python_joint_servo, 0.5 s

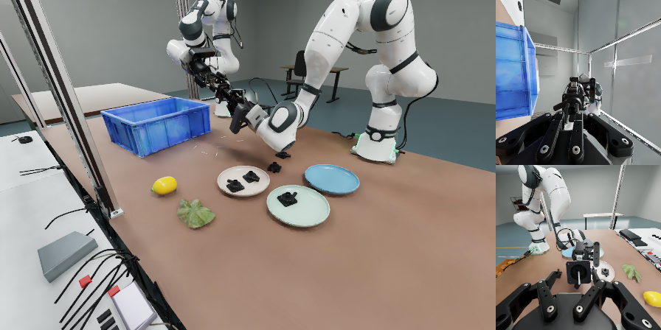R joints 71 8 -39 -124 90 125 -119, 443 -32 313, -5 90 -44, 100 4 -2, 83. L joints -22 35 -9 -121 -124 82 69, 452 2 299, 1 -90 43, 0 43 90, 18. Camera 1082 696 479, -64 -59 -49, -67 74 0
right.servo_j([1.246, 0.138, -0.678, -2.157, 1.568, 2.179, -2.082])
right.gripper.move(0.083)
left.servo_j([-0.389, 0.607, -0.151, -2.117, -2.161, 1.434, 1.213])
left.gripper.move(0.018)

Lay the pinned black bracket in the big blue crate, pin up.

right.servo_j([1.237, 0.183, -0.677, -2.113, 1.600, 2.153, -2.110])
right.gripper.move(0.042)
left.servo_j([-0.388, 0.593, -0.150, -2.126, -2.159, 1.440, 1.207])
left.gripper.move(0.000)
